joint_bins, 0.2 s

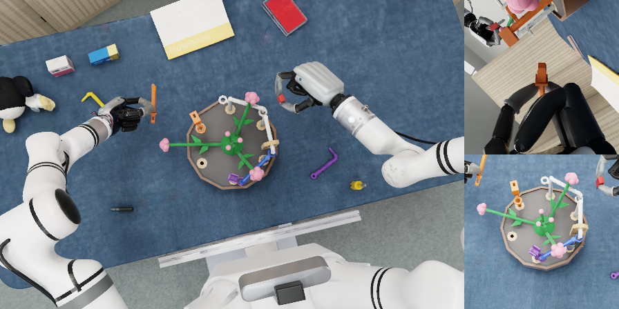R joints 55 -63 -1 -115 -48 61 2, 402 -119 221, -12 85 -52, 98 20 10, 15, tips -20 103 112, -37 117 136, -30 83 79, -44 83 63, -60 81 54. L joints -78 -78 36 -58 112 36 -162, 476 187 142, 24 -97 -3, 56 16 -81, 8, tips 14 101 114, 41 112 136, 32 81 77, 43 81 61, 56 86 48. Camera 225 42 1008, 10 -2 -99, -24 -97 0

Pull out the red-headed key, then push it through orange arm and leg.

128 128 128 128 128 128 128 0 128 128 128 128 128 128 128 128 128 128 128 128 128 128 128 122 119 140 143 134 143 80 0 128 128 128 128 128 128 128 128 128 128 128 128 128 128 128
